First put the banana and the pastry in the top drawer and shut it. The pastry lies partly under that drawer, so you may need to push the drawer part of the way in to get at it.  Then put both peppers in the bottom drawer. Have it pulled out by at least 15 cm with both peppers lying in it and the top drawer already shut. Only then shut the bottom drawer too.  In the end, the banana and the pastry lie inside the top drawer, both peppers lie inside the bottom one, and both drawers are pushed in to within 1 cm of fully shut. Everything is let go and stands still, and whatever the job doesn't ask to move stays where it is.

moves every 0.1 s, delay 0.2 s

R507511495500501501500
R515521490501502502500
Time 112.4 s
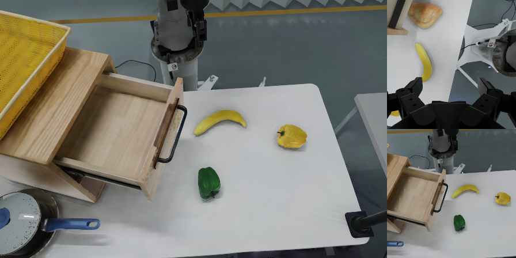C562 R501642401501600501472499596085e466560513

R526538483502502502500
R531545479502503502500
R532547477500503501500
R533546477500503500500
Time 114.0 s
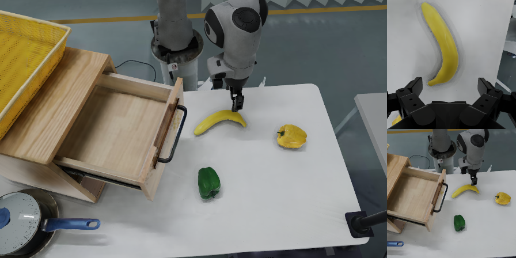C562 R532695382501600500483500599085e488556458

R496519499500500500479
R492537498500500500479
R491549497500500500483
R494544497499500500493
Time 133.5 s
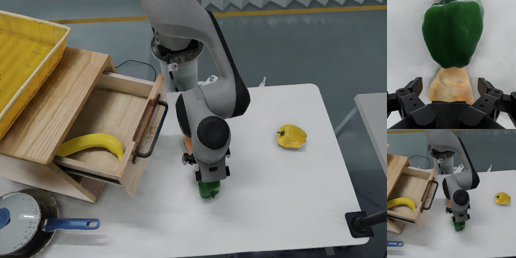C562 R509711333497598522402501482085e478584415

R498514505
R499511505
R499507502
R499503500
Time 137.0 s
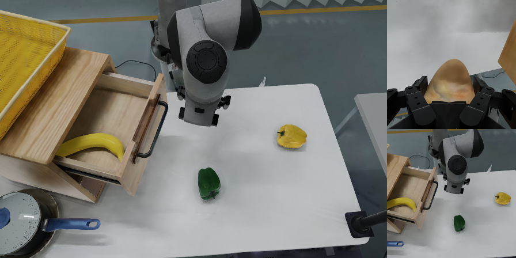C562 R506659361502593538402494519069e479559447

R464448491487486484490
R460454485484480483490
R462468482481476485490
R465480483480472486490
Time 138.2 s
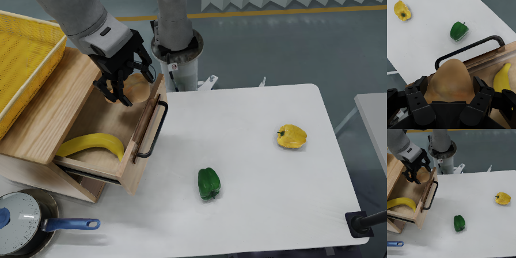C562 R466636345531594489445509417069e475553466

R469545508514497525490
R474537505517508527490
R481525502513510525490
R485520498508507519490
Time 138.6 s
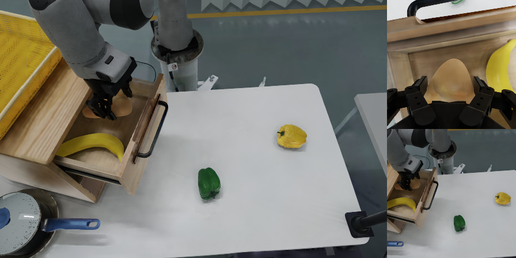C562 R449656348500600504455503411069e472555458

R488514499503504511490
R493511499501502506490
R498505499
R499502500
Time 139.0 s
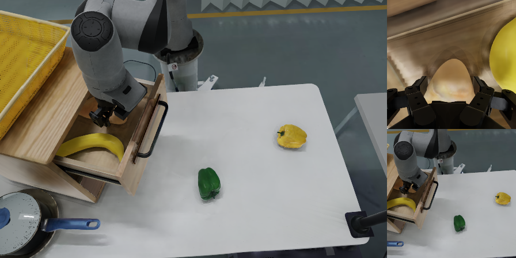C562 R445663348482598511448501415069e471557452

hold
hold
hold
R500499500500500500516
R500499500500500500516
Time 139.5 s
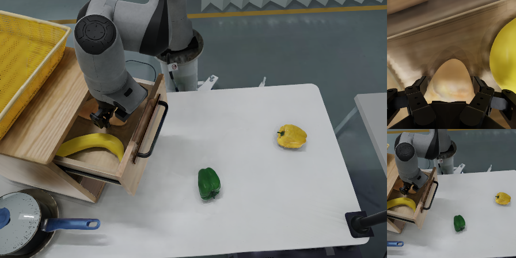C562 R445664348482598511448500415069e471557451

R500499500500500500516
R500500500500500500509
R504486498501498500500
R508471496501496501500
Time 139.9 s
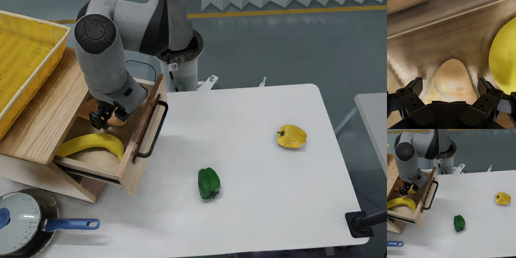C562 R445664348481598511448500415085e472557452

R523453491503488505500
R535449488505481508500
R546455483505481510500
R545460479505483510500
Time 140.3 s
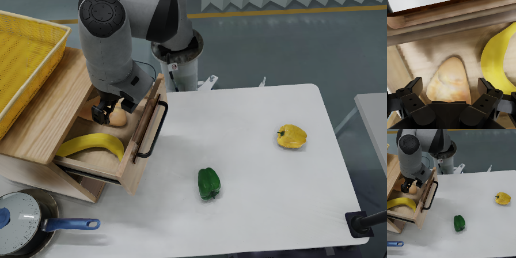C562 R451650345475596511460500408085e474556453

R542482474503493507500
R542501468501503503500
R542527470500504502500
R543538476500502503500
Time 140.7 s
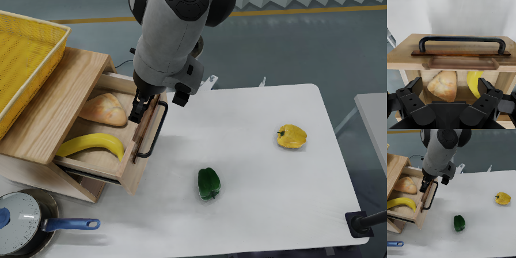C562 R471637337463592509476500403085e479558448

R531544486500500503500
R515543488501498502500
R487529495
R475515502
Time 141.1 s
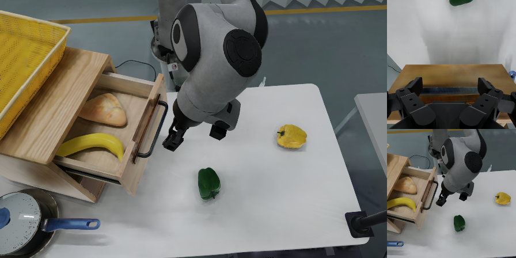C562 R487655328459590511475500403085e481565435

R473501508
R477498508
R473499509
R463498511
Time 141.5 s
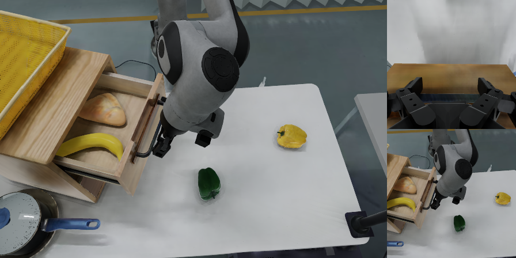C562 R478659329459591510476500403085e479565435

R455498514
R454498514
R456499514
R456499514
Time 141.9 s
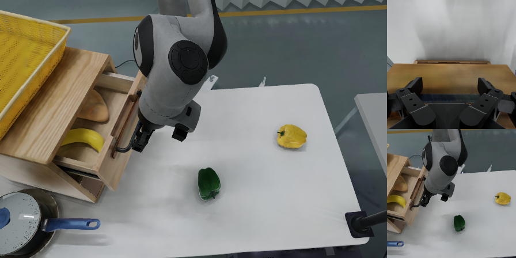C562 R462658333459591510476500403085e476563440

R462499512
R467499511
R477499508
R482499507
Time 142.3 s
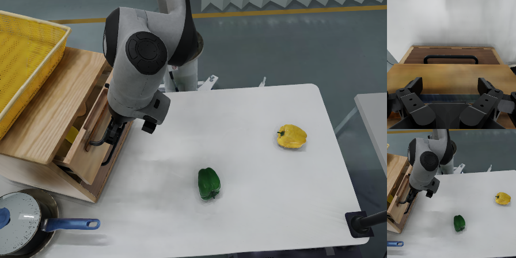C562 R447658337459591511476500403085e473561443

R486499505
R488499505
R492499504
R495500503
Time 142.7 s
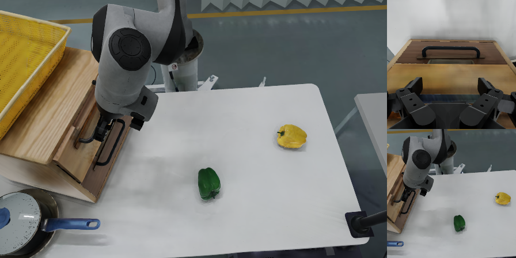C562 R442658338459591510476500403085e472560445

R497500502
R497500502
R497500502
R497500502
R498500502
hold
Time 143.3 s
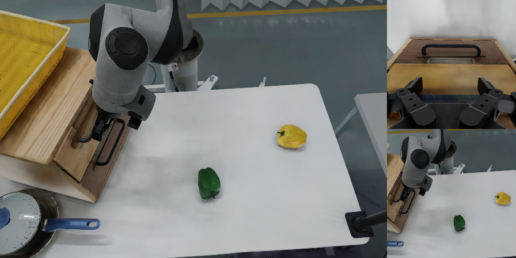C562 R441658339459591511476500403085e472560445

hold
hold
hold
R508502499500503503460
R517504497500506505460
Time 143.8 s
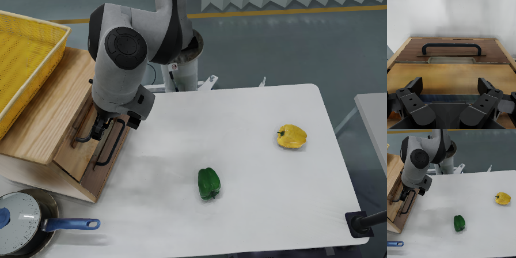C562 R440658339459591511476500403085e472560445

R521516497499512510464
R520527496497518515474
R512536499493521521484
R509536499490522524494
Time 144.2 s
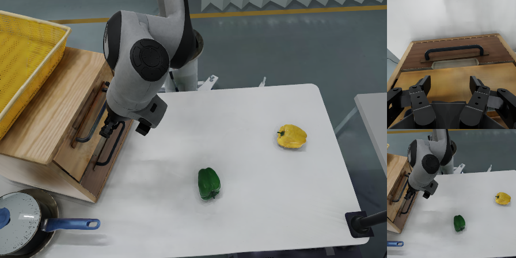C562 R446661340451586516462495408056e474562441

R507530500486521525500
R506527498483521526500
R505522497479520524500
R504519499477520523500
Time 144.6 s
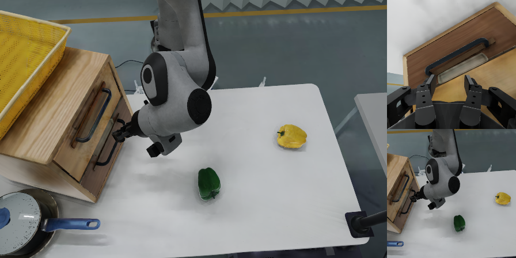C562 R448675341430568522441463428045e479569430

R503514499475519522500
R504513498474518522500
R508514497473515522500
R508514497473514522500
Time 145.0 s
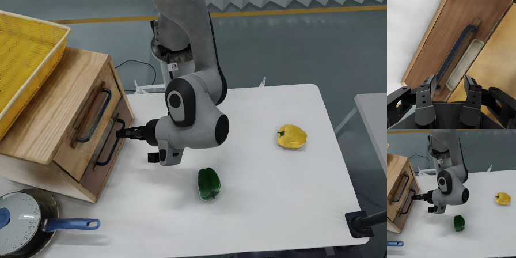C562 R449682341416548524447419474045e487579421

R497515501480508516500
R486515502488504509500
R478512504495502503500
R480510503
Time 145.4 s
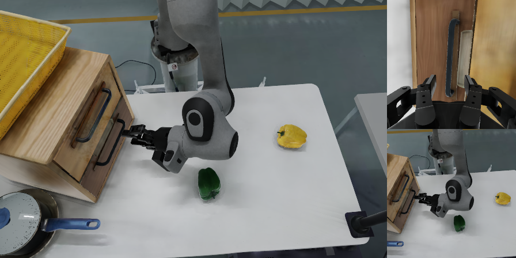C562 R448687342409535524466406505045e492585416

R488508502
R492508502
R498505500
R501503499
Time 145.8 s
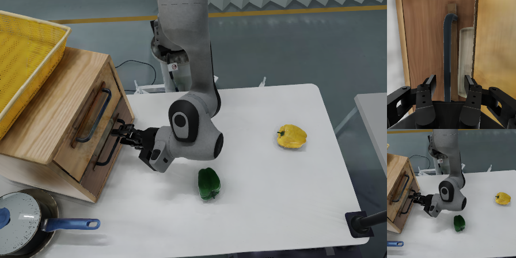C562 R440690344409534525467406508045e490586415

R503502498
R503502498
R503502499
R503502499
R503501499
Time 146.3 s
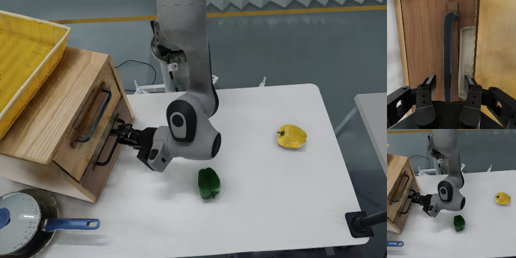C562 R439691344409534524467406508045e490586415

R501501499
hold
hold
hold
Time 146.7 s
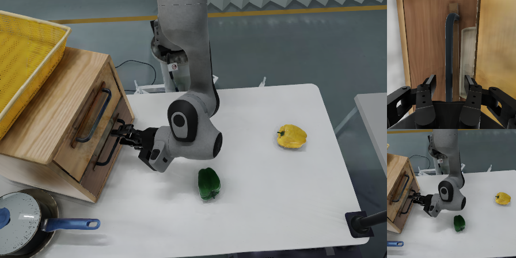C562 R439691344409534524467406508045e490586415

hold
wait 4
R501500500500500500460
R501500500500500500460
R501500500500500500460
